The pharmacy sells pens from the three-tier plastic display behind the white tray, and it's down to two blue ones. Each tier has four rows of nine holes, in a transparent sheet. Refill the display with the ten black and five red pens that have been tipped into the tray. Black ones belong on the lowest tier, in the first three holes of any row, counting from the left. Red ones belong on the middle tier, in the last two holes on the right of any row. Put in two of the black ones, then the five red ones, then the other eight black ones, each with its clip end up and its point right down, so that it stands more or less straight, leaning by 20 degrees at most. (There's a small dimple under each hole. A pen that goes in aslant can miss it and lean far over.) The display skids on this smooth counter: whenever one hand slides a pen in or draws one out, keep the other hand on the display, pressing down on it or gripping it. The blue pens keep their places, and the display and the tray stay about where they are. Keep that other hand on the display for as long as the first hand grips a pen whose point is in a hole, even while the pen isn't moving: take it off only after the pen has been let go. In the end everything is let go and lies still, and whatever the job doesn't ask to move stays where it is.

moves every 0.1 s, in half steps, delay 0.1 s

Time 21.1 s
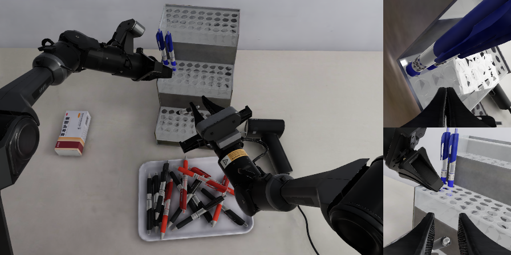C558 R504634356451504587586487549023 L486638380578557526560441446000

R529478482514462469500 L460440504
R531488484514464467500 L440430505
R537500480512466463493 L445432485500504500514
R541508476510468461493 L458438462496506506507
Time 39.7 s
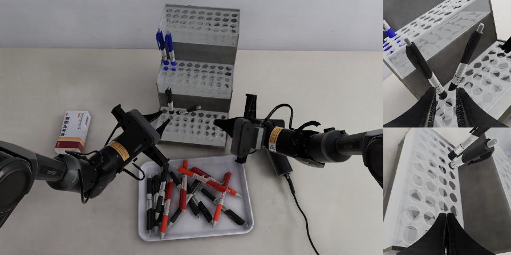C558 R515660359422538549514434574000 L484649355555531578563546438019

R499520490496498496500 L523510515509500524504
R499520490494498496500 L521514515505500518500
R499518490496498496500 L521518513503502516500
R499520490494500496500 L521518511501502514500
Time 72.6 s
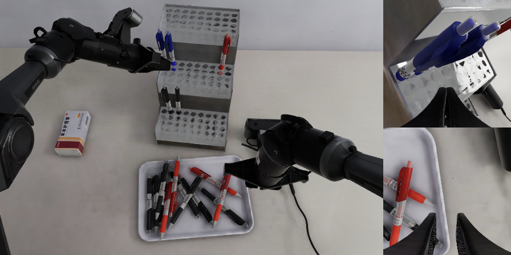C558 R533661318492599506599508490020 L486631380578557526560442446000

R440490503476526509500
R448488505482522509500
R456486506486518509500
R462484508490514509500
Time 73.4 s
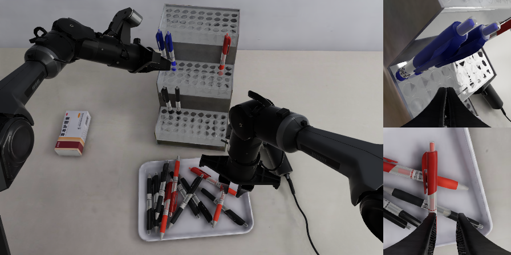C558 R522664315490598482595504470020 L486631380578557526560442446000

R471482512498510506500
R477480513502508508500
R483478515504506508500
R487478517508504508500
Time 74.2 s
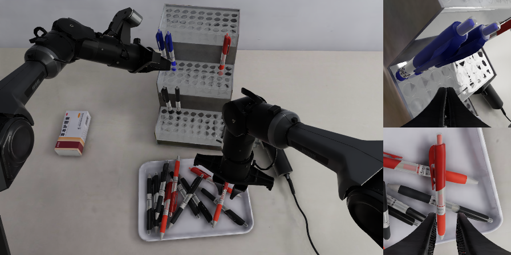C558 R519664315489597478594503466020 L486631380578557526560442446000

R493484512506502506500
R495488510506502504500
R496494508
R498498504
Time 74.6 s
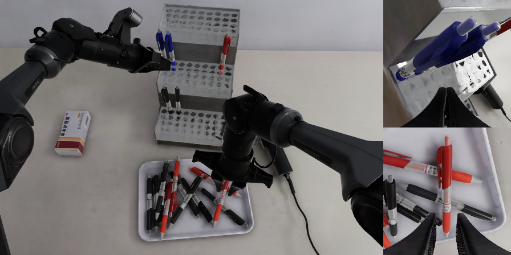C558 R518662316487597480594506466020 L486631380578557526560442446000

hold
hold
hold
hold
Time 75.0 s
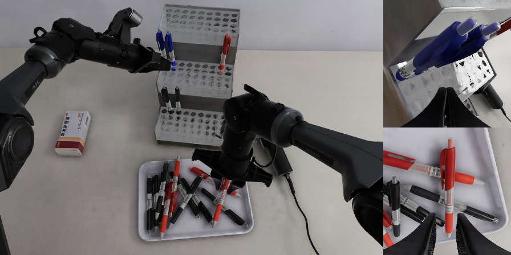C558 R518662316486597481594506465020 L486631380578557526560442446000

R502520498492498496500 L500512500
R502540496486496495500 L500526500
R502552492484496493505 L500532502
R503556486482496493505 L500530502
R503546486486496495500 L500522502
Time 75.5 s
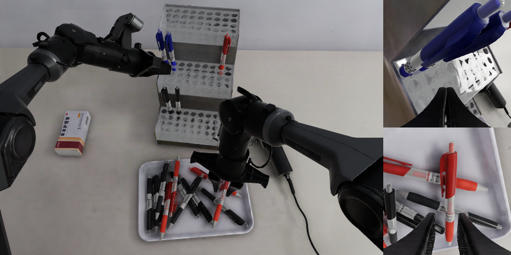C558 R517668316489596476594502466024 L486636379578557525560441446000

R501538488490498497500 L500518502
R501530490494498498500 L500514502
R499526490 L500514502
R500522492 L500514502
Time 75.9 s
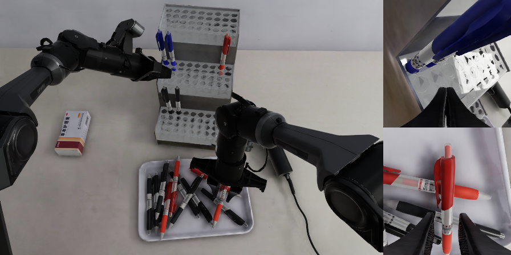C558 R517672315490596474594501466024 L486638379578557526560441446000

R503518490 L500514502
R503514490 L500520500
R503512490 L498524500
R503512490 L498524500
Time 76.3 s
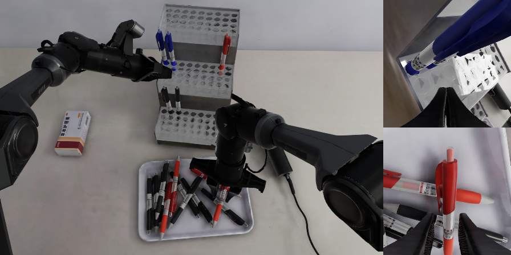C558 R517673315490596474594501466024 L487638380579555527560441445000

R503512490 L498524500
R504510492 L498524498
R504506494 L496524498
R502504498498500500476 L496524498
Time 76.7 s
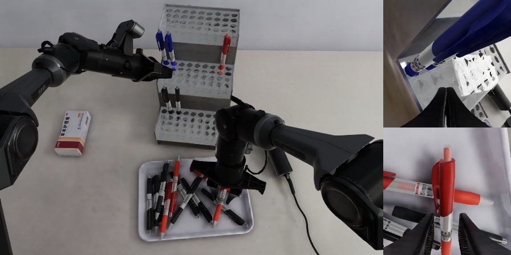C558 R517674314490596472594500466024 L487638380579555527559441445000

R502502498500500500476 L496524498
R500500498500500500490 L496522498
R500500500500500500491 L496522498
R502500500500500500491 L496520498
R502500500500500500491 L496520498
R500486500 L496520498
R500474498 L496520498
R500472498 L496520498
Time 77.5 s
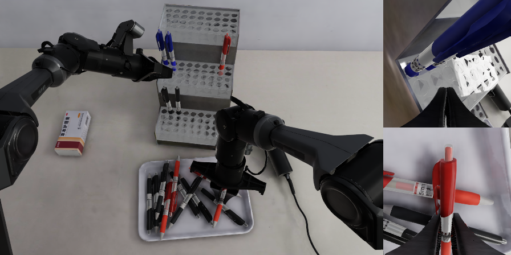C558 R517674314490595472594500467010 L487638380579555527559442445000

R500466500 L498520498
R500464504504500502491 L498520498
R498464506 L496520498
R498464506 L496520498
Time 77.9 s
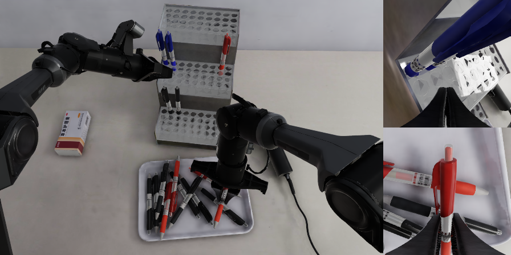C558 R517671313490595472594500467010 L487638380579555527559442445000

R500468504 L496520498
R500468504504502500491 L496520498
R498468506 L496520498
R498472508 L496520498
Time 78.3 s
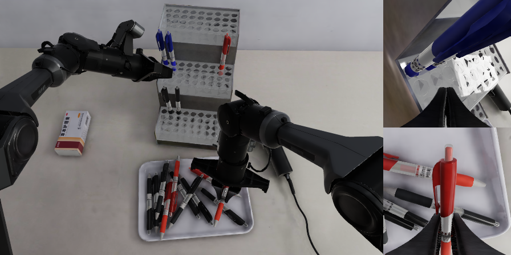C558 R518668313489595472594501467010 L487638380579555527559441445000

R498478506 L496520498
R498482506 L496520498
R498484508 L496520498
R498484508 L498520498
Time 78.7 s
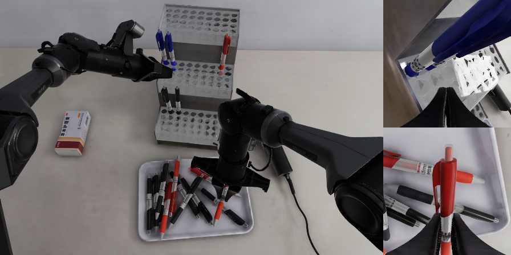C558 R517667313489595472594501466010 L487638380579555527559441445000

R498484508 L498520498
R498488506 L496520498
R500492502 L496520498
L496520498
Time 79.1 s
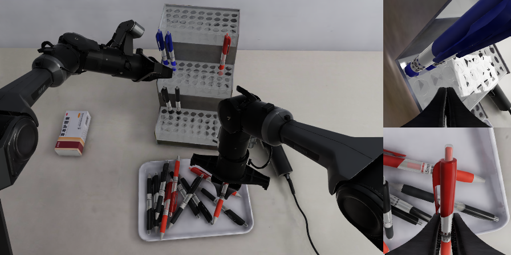C558 R517665314489596473594501466010 L487638380579555527559441445000

L496520498
L496520498
L496520498
L496520498
R507492520514498505491 L498520498
R512484541529496508491 L498520498
R519478557541492512491 L496520498
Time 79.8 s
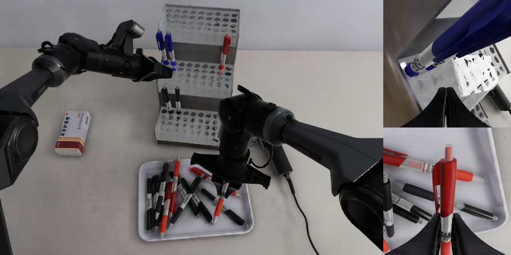C558 R518664315489597477594503467010 L487638380579555527559441445000

R520476565547490513491 L496520498
R526472567549490511491 L496520498
R526468567549490511491 L496520498
R526464565549490509491 L496520498
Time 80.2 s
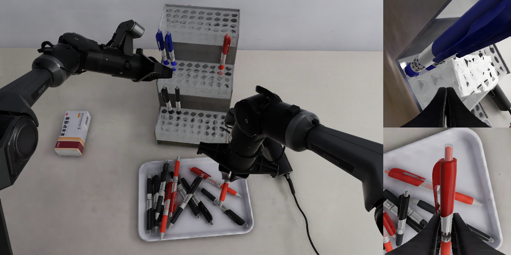C558 R521658325482598503595518475010 L487638380579555527559441445000

R528460563549488509491 L496520498
R527454559549488509491 L496520498
R527450557548488507491 L496520498
R527446553548488505491 L498520498
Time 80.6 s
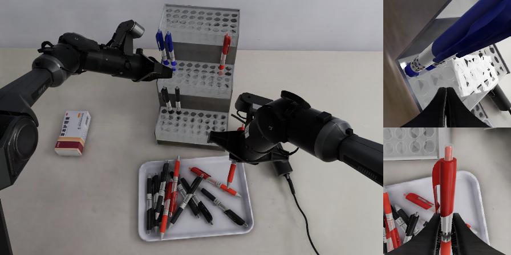C558 R525650333476593526595528487010 L487638380579555527559441445000

R527444551550486505491 L498520498
R525442551550486503491 L496520498
R523442551550486503491 L496520498
R515446561550486499491 L496520498
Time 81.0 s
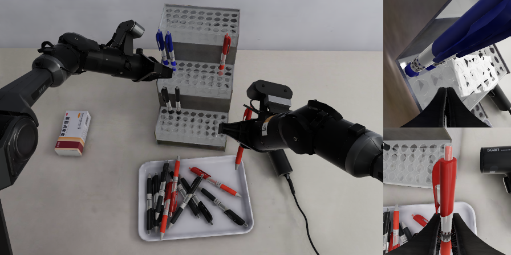C558 R528641340471583547595532502010 L487638380579555527559441445000

R510450572550486497491 L496520498
R504452580552484497491 L496520498
R501452582552484495491 L496520498
R498454578550484495491 L496520498
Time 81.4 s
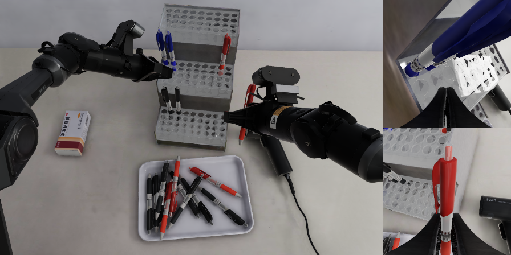C558 R529633351467568565594529518010 L487638380579555527559441445000

R498458574548484493491 L498520498
R496454570550484493491 L496520498
R496450566550484491491 L496520498
R493446560552484491491 L496520498
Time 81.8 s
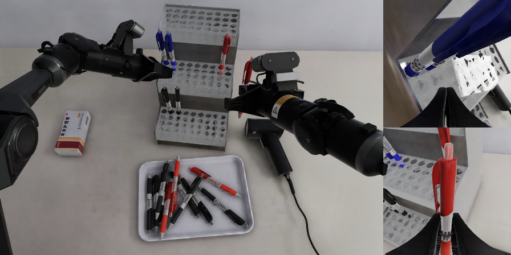C558 R528627360463554576593521531010 L487638380579555527559441445000

R493444556550484491491 L498520498
R491446555548486493491 L498520498
R489448553546486493491 L496520498
R485466551534490496491 L496520498
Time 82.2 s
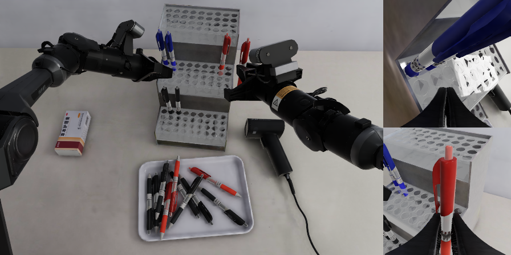C558 R526620368458536583590509542010 L487638380579555527559441445000

R485480547524494497491 L496520498
R486492543516496499491 L496520498
R492496535512498499491 L496520498
R494496530508500500491 L496520498
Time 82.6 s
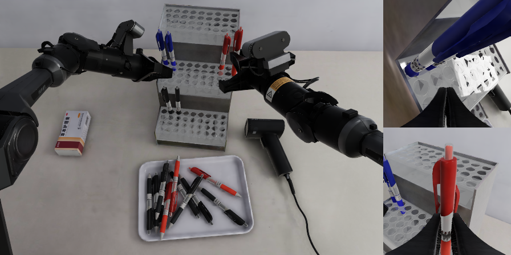C558 R523618375455528585588502547010 L487638380579555527559441445000

R495496526506500500491 L496520498
R495496526 L498520498
R495500524 L498520498
R495504522 L496520498
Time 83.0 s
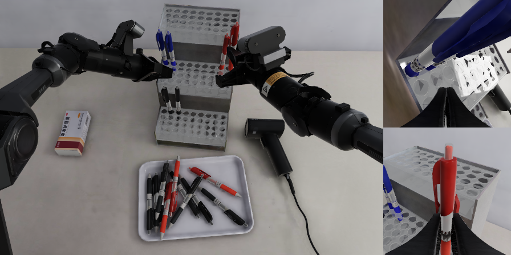C558 R521617378454526585588501547010 L487638380579555527559441445000

R497504520 L496520498
R499504514 L496520498
R501502510 L496520498
R500502508 L496520498
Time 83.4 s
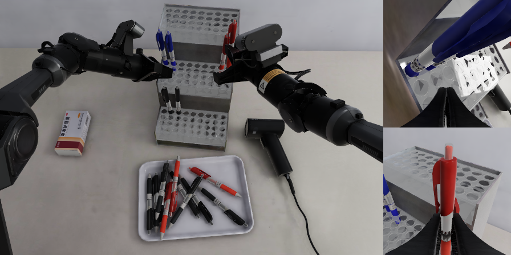C558 R521618380455527585588501547010 L487638380579555527559441445000

R500500508 L496520498
R500500508 L496520498
R502500508 L496520498
R502500506 L496520498
R502498504 L496520498
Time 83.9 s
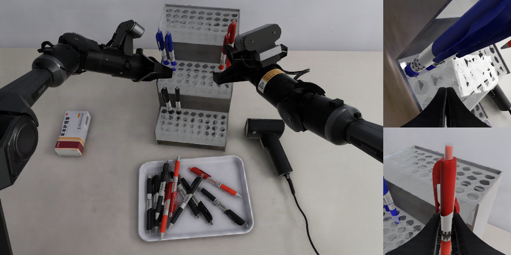C558 R521619380455527585588501547010 L487638380579555527559441445000

R502496504 L498520498
R502494502 L498520498
R502496502 L496520498
L496520498
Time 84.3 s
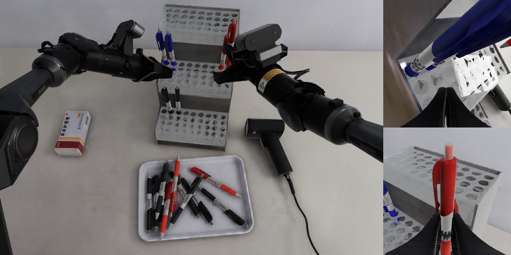C558 R521618381455526585588501547010 L487638380579555527559441445000

L496520498
L496520498
L496520498
R502508500 L496520498
R502518500498500502491 L496520498
R502526500 L496520498
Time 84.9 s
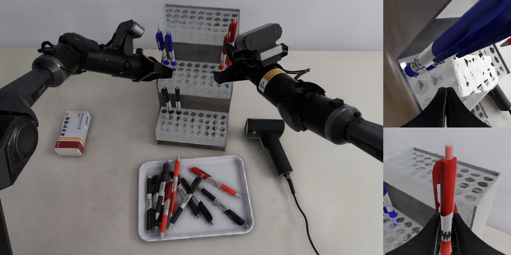C558 R521618381455525585588501547010 L487638380579555527559441445000

R502534498 L498520498
R502542496 L498520498
R504544496 L496520498
R504546496 L496520498
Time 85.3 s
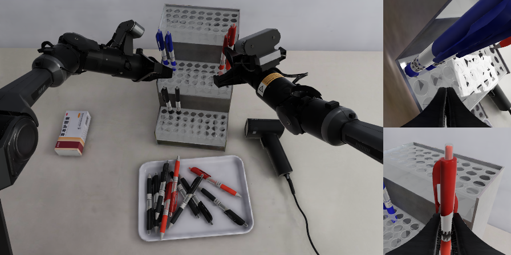C558 R521622381454525585588501548010 L487638380579555527559441445000

R504544498 L496520498
R504538498 L496520498
R504532498 L496520498
R504530496 L496520498
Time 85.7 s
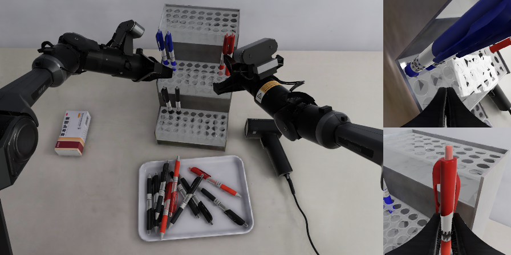C558 R521628381454525585588501548010 L487638380579555527559441445000

R504528496 L496520498
R504524496 L496520498
R504524496 L498520498
R504524496 L498520498
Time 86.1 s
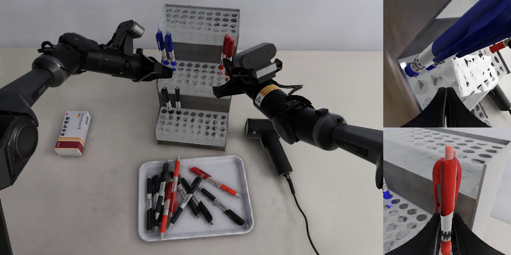C558 R521630381454525585588501548010 L487638380579555527559441445000

R506522496 L496520498
R506518496 L496520498
R504514496 L496520498
R504512496 L496520498
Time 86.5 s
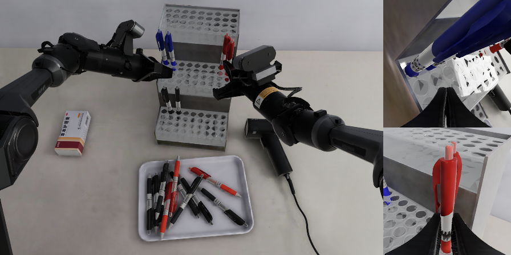C558 R521631381454525585588501548010 L487638380579555527559441445000

R504512496 L496520498
R504510498 L496520498
R502508498 L496520498
R500504500 L496520498
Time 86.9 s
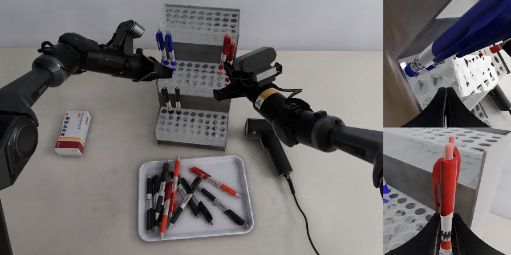C558 R521632381454525585588501547010 L487638380579555527559441445000

R500504500 L496520498
R500504498 L498520498
R500504498 L498520498
R500504498 L496520498
R500504498 L496520498
L496520498
L496520498
L498520498
R500502500498500498514 L498520498
R500504500498500498509 L496520498
R500502500498500498505 L496520498
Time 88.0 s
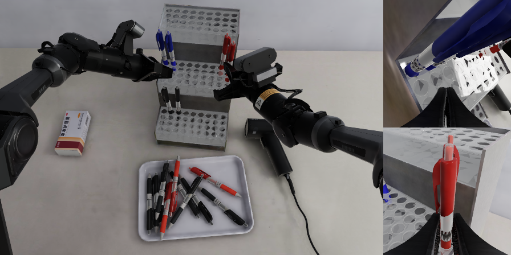C558 R522633381454526585588502547016 L487638380579555527559441445000

L496520498
R498494502 L496520498
R498494502 L496520498
R505492488 L496520498
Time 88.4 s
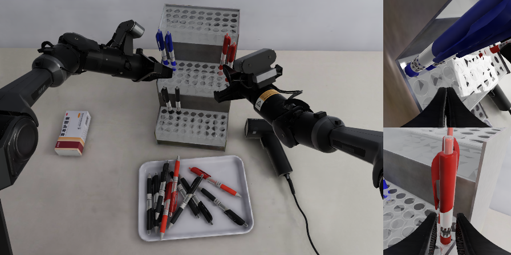C558 R522634381455527585588502547019 L487638380579555527559441445000

R513490473504500502500 L496520498
R522488457502500502500 L496520498
R529480450504500500500 L498520498
R533484452496502492500 L498520498
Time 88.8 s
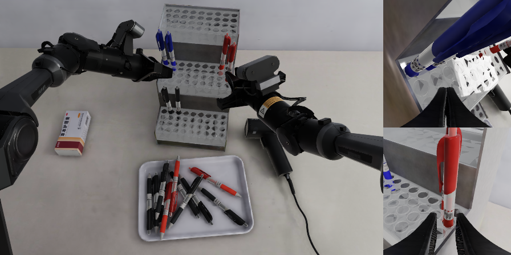C558 R524635374455529584588502547019 L487638380579555527559441445000

R536492456489504485500 L496520498
R534506458479504477500 L496520498
R536518458470504472500 L496520498
R527528454466502470500 L496520498
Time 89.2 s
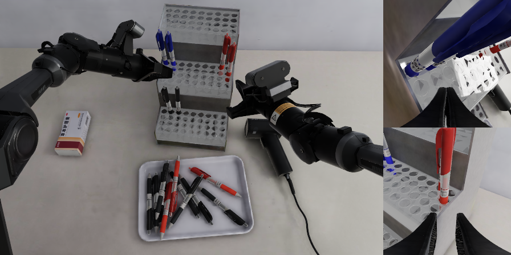C558 R529634368459539582589498546019 L487638380579555527559441445000

R523532451464500470500 L496520498
R503536454464494472500 L496520498
R486536457466490472500 L496520498
R475538455466486474500 L496520498
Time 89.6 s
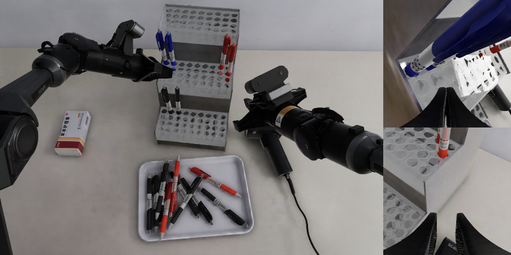C558 R533642360468563571588492547019 L487638380579555527559441445000

R473542453466486474500 L496520498
R475546447464484472500 L498520498
R475546443462484472500 L498520498
R477540439464484472500 L496520498
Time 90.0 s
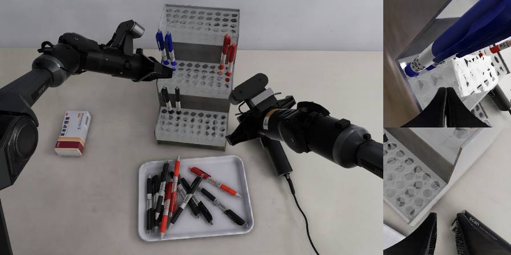C558 R530648352473580554582490556019 L487638380579555527559441445000

R478536437464482474500 L496520498
R475536439464482474505 L496520498
R469538444464480474505 L496520498
R461538446464480474500 L496520498
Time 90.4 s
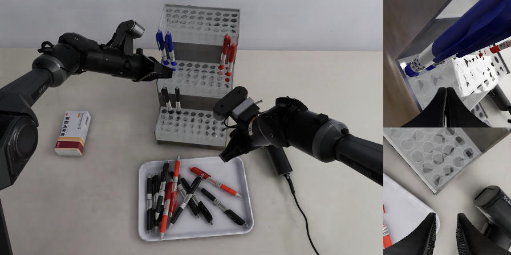C558 R525655342484593532574490567023 L487638380579555527559441445000

R457538446464478474500 L496520498
R470524462475484483500 L498520498
R474520463479486485500 L498520498
R476516465479486485500 L496520498
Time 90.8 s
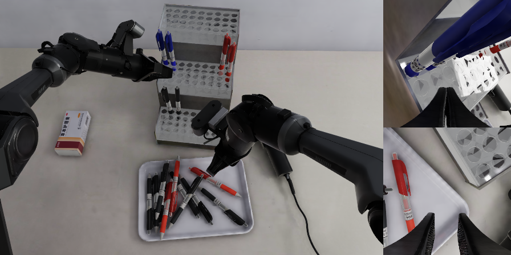C558 R520660335492598516566493575023 L487638380579555527559441445000

R476516465479486485500 L496520498
R482512473485490489500 L496520498
R487510475487492491500 L496520498
R487508477489492491500 L496520498
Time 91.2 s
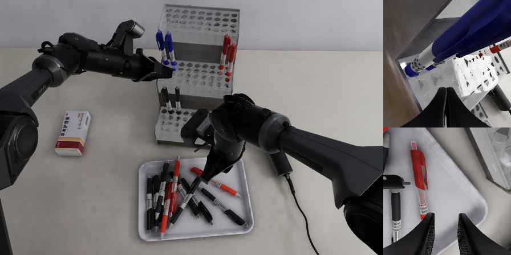C558 R517662331498600507561496579023 L487638380579555527559441445000

R487506479490492493500 L496520498
R489506479490492493500 L496520498
R489506481490494493500 L496520498
R489506481490494493500 L496520498
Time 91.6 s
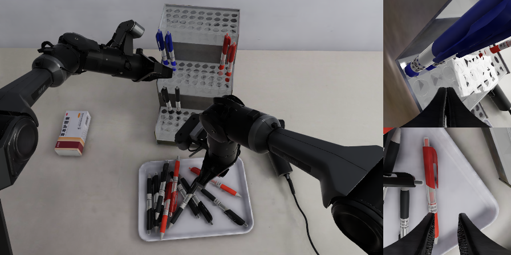C558 R515664328502600502558497582023 L487638380579555527559441445000

R489504479490494493500 L498520498
R491502482492494494500 L498520498
R493500488496496498500 L496520498
R496500494 L496520498
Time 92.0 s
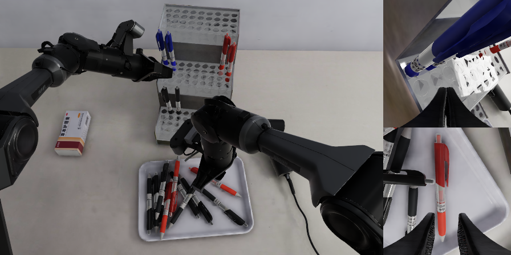C558 R514665326505600498556499583023 L487638380579555527559441445000

R496500496 L496520498
R498500496 L496520498
R498500496 L496520498
R498500496 L496520498
L498520498
L496520498
L496520498
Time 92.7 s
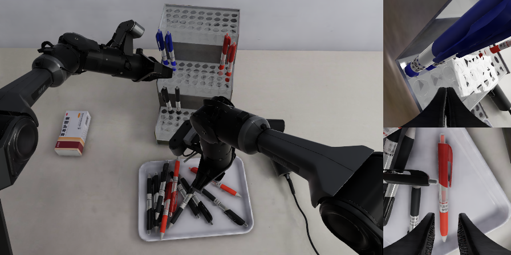C558 R514665326505600498555499584023 L487638380579555527559441445000

L496520498
L496520498
L496520498
L498520498
R500520498498498496500 L498520498
R500540498496498494500 L496520498
R500550498496498494500 L496520498
R500550500496498496500 L496520498
R498542502 L498520498
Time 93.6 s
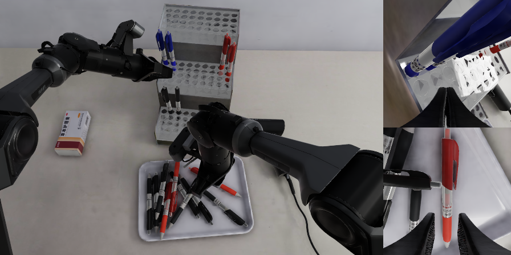C558 R514671324509599494554501584023 L487638380579555527559441445000

R500536502 L496520498
R500530502 L496520498
R500526502 L496520498
R500518504 L496520498
